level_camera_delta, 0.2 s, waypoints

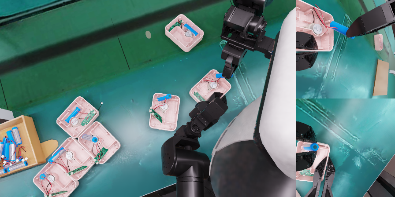R 277 833 238, 15 95 -28, -57 -15 -81, 18. L 269 908 177, 62 53 58, 68 1 -73, 2. Camera 943, 0 98 18, 100 0 0

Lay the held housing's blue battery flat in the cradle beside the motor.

R492499499501484509487 L500500500500499499498
